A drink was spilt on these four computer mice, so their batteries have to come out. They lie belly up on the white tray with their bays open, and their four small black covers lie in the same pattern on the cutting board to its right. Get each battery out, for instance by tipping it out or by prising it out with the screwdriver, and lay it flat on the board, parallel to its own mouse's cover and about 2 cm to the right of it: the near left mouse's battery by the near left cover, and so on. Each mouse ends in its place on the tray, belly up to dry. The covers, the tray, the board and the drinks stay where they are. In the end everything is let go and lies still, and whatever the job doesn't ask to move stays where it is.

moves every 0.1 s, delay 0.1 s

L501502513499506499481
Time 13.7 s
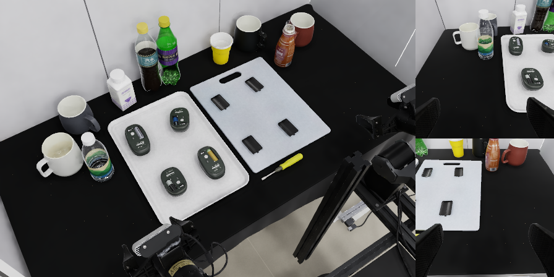C555 R603695407453551572585503553101 L468694325448550569582505558101

L503503525498512498481
L504504538497515496490
L506505545497516495500
L507505547497516495500
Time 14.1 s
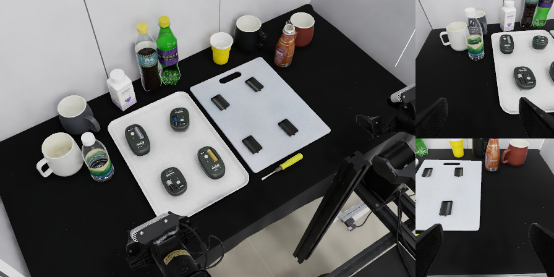C555 R603695407453551572585503553101 L468695332457554573587505548083

L507505547498515495500
L506505547498513495500
L506505547499511495500
L505503536499508496500
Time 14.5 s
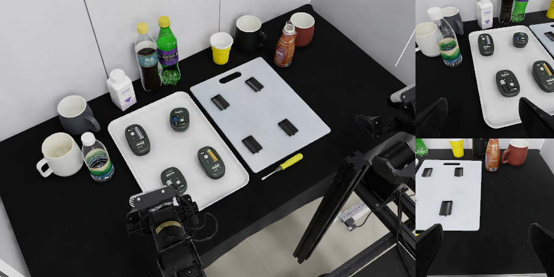C555 R603695407453551572585503553101 L470698347473559576594502533083

L505501536501506497500
L503500539501506497500
L503500545502506497500
L503498536503505498500
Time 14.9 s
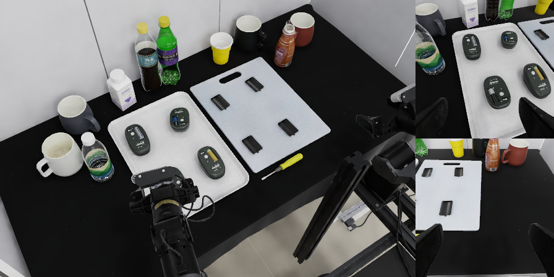C555 R603695407453551572585503553101 L472701359481562576597498525083

L504498537504504499500
L504499541504504499500
L504500546505504499500
L502498536504503499500
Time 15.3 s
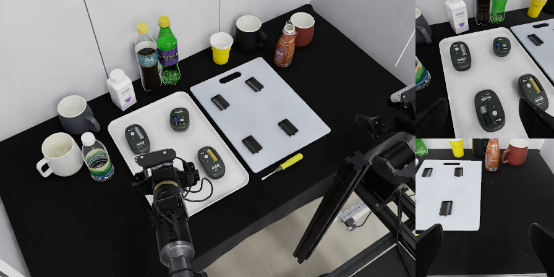C555 R603695407453551572585503553101 L473702370487562577598496520083

L503499537505502499500
L504502541505502500500
L505502546506502500500
L503500536505501500500
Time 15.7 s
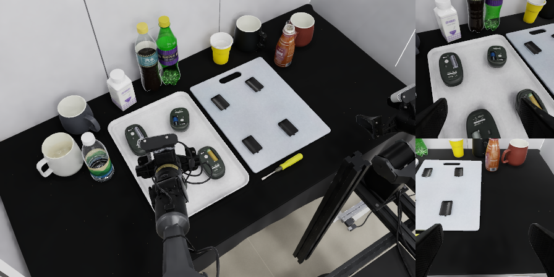C555 R603695407453551572585503553101 L474705382489560579598495517083

L503502536506500500500
L503505540506500500500
L504507545507500500500
L503504535506499500500
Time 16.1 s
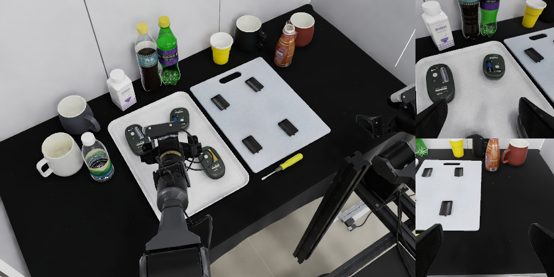C555 R603695407453551572585503553101 L475708394490558581599496515083

L503505535506499501500
L504509538506499502500
L504512541507498503500
L503508533506498502500
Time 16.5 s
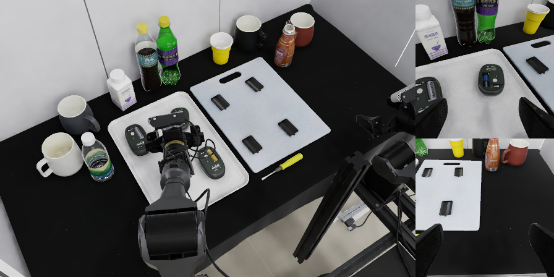C555 R603695407453551572585503553101 L476713405489554583599496516083

L502506529506498502500
L502505526506498502500
L502506524505499503500
L501505521505499503500
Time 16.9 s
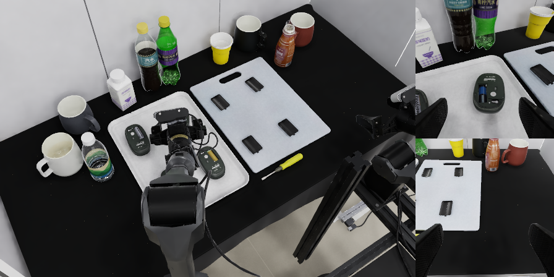C555 R603695407453551572585503553101 L476717414486550585598498517083

L501502518504499502500
L502501515504499501500
L502500513504499501500
L502500512503499501500
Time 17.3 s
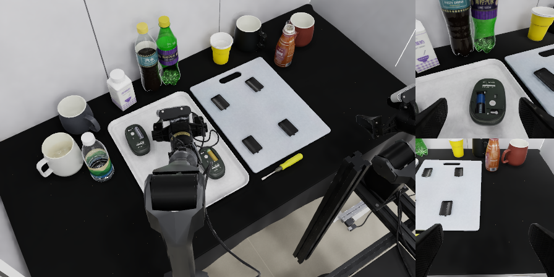C555 R603695407453551572585503553101 L476720418484548586598500518083

L501500512503499501500
L501500512503499501500
L501500510503499501500
L501498507
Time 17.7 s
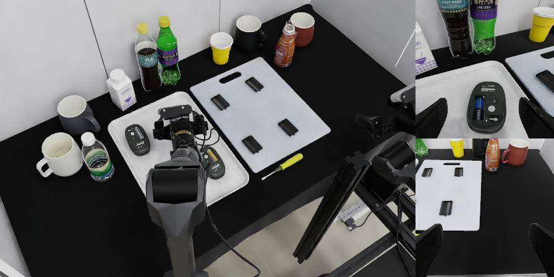C555 R603695407453551572585503553101 L476721421483547587598501519083

L501497505
L501496504
L501496504
L501496504
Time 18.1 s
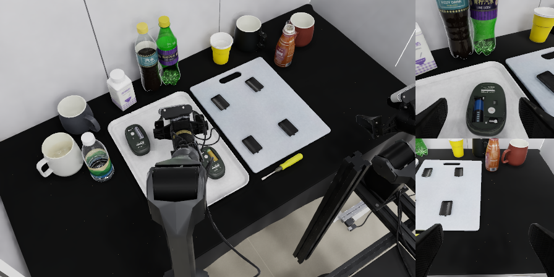C555 R603695407453551572585503553101 L476721422483546587598501519083

L501498503
L501499502
hold
hold
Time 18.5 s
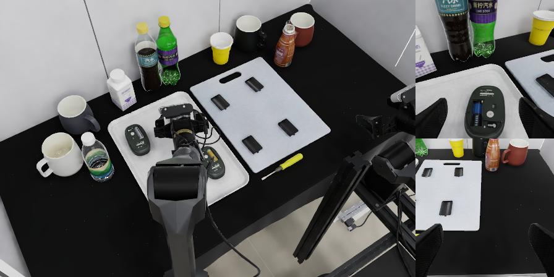C555 R603695407453551572585503553101 L477720422482545588598501519083

hold
hold
L500512505
L499525509501500500500
L499530508
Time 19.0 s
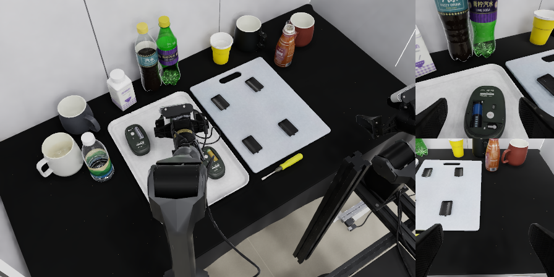C555 R603695407453551572585503553101 L477723423482545588598501520083

L500529504
L500521502
L499517500
L499511498500500499487
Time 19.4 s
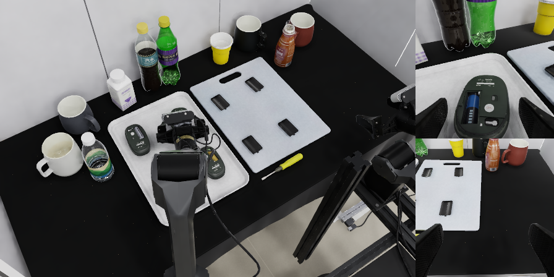C555 R603695407453551572585503553101 L477731425482544588598501520083

L499507497499499499487
L498504497499499499493
L499504497
L499504497
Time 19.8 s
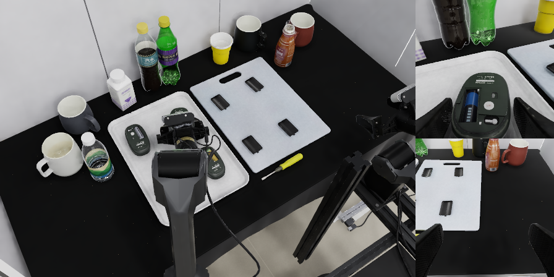C555 R603695407453551572585503553101 L477733426482543588598501520070

L499503497
L499503497499500500460
L499503497499500500460
L499502498499500500460
L499502498499500500460
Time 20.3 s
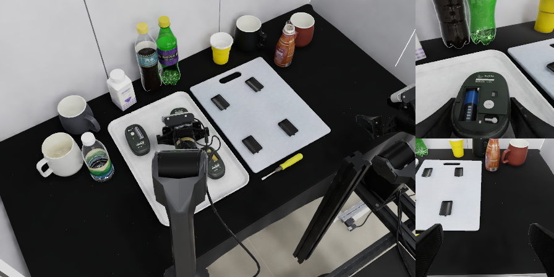C555 R603695407453551572585503553101 L477733425482543588598501520058

L499497498499500500460
L499492498
L500482498
L499473499
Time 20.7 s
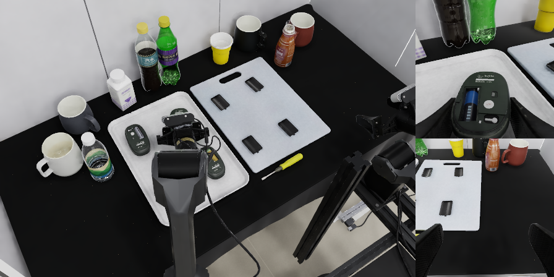C555 R603695407453551572585503553101 L477733425482545588598501520058

L499475501
L499482503
L499487504
L500488504
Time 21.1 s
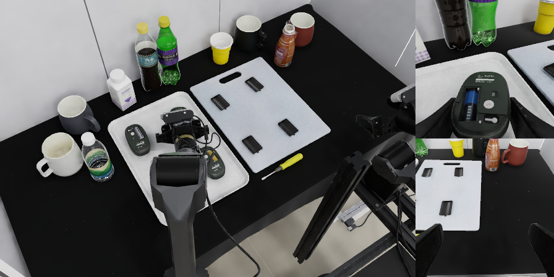C555 R603695407453551572585503553101 L477729424482547587598501520058

L500487505503500501490
L500487505503500501490
L500489505
L500492504
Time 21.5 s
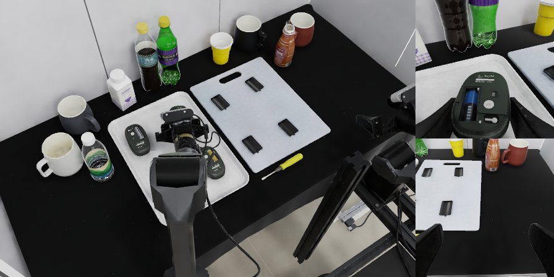C555 R603695407453551572585503553101 L476728424481546587598501520058

L501496502
hold
hold
hold
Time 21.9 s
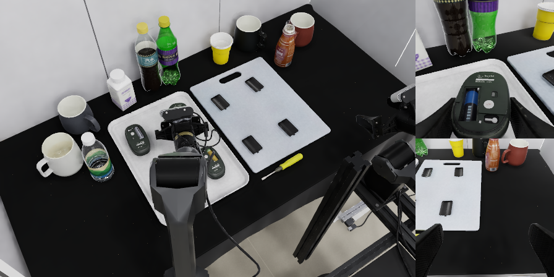C555 R603695407453551572585503553101 L476727425481544588598501520058

L514495505501500497490
L527489509503500494490
L536486512504500492490
L539489513503500491490
L540493513501500490490
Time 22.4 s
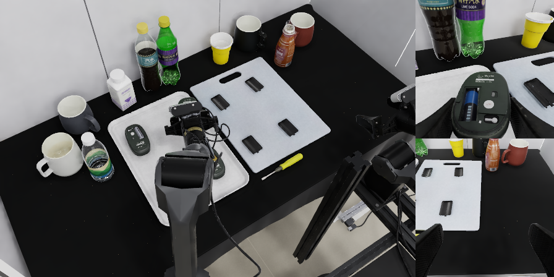C555 R603695407453551572585503553101 L485723428484542589598494520058

L541497513500500490490
L531503509499500493490
L531507509498500493490
L534507510498500491490
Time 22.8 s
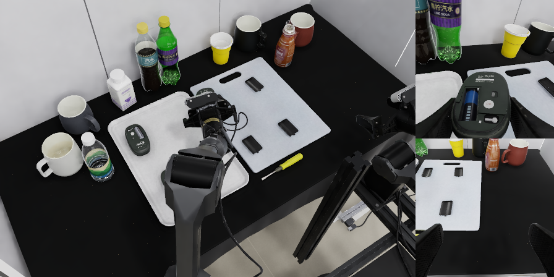C555 R603695407453551572585503553101 L497719433488541590597483520058

L540506513499500490490
L531506509499500492490
L532507509498500492490
L534507511498500491490
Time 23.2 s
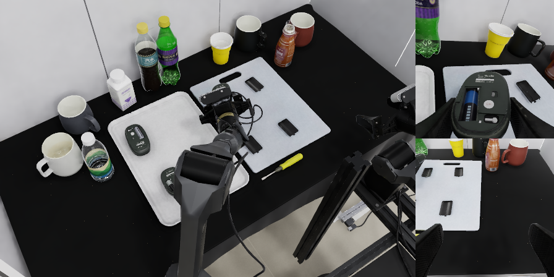C555 R603695407453551572585503553101 L509719436492541591594473520058

L540506513498500489490
L532507509498500492490
L533508509498500491490
L535509510498500490490
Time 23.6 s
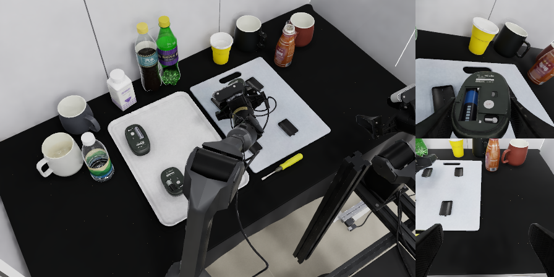C555 R603695407453551572585503553101 L520718441496542591590462521058

L539509512497500489490
L533509509497500491490
L529511507497500492490
L524512506497500493490
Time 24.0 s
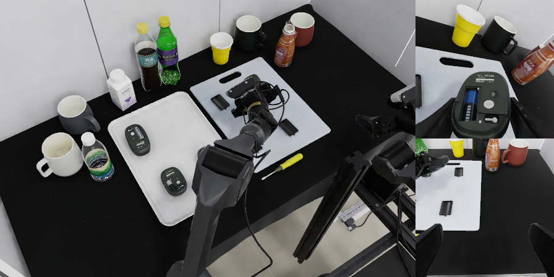C555 R603695407453551572585503553101 L531718445500543590585452523058

L522512506498501494490
L520512505498501495490
L517511504498501496490
L515510503498501496490
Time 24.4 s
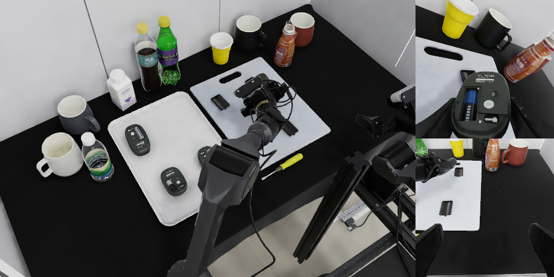C555 R603695407453551572585503553101 L537720447502543590581446524058

L513510502498501497490
L512510502498501498490
L512510502498501498490
L512509502498502498490
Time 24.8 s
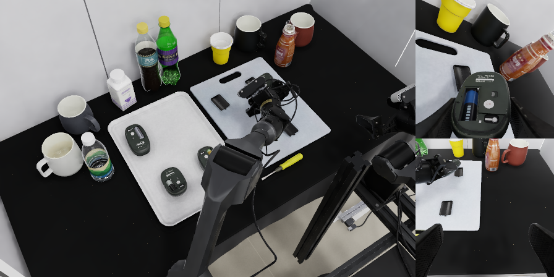C555 R603695407453551572585503553101 L541721448504544590578443525058

L509509501
L507508500497492480490
L505508499496483460490
L504508499495476444490
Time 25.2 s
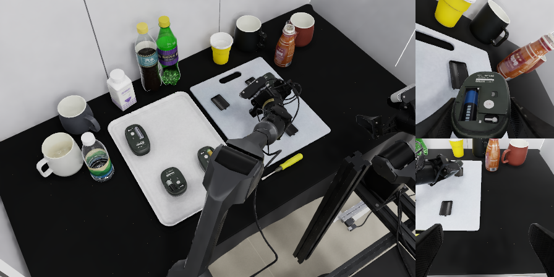C555 R603695407453551572585503553101 L543721449505544590569434529058

L502508499495473439490
L502508499495473439490
L502507500495473440490
L503507500494473440490
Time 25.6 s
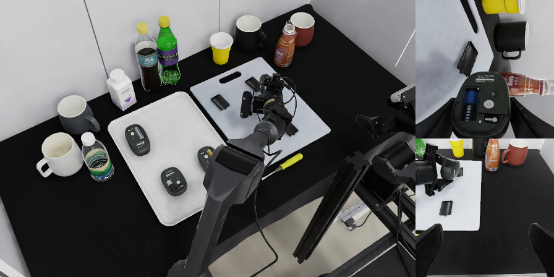C555 R603695407453551572585503553101 L543721448505544590501410544058

L502507500494473439490
L502508499496482459490
L502508499497491479490
L502508499498498494490
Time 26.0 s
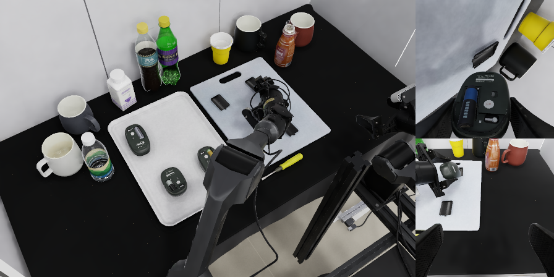C555 R603695407453551572585503553101 L543721448505544590440429538058

L502508499
L502508499
L502508499
L502507499
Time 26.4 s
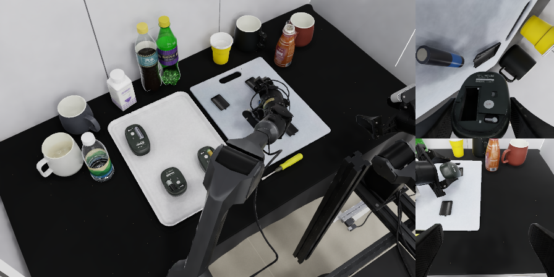C555 R603695407453551572585503553101 L543722448505544590437431537058

L502506499
L502504500
L501502500
hold
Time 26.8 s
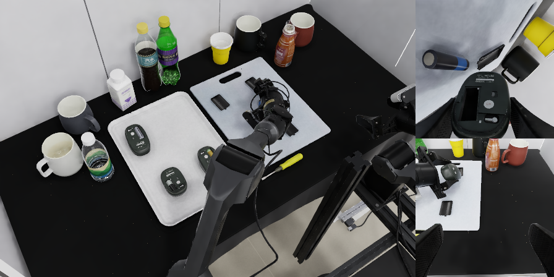C555 R603695407453551572585503553101 L543723448505545589438432538058

hold
hold
L500494500
L500489500
L500490500502510520490
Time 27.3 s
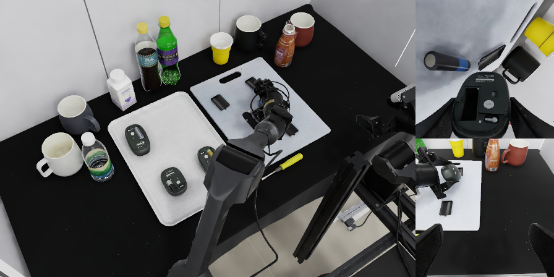C555 R603695407453551572585503553101 L543723448505545589438431539058

L500490500504519540490
L501490500505526554490
L500490501506528560490
L500490501506529561490
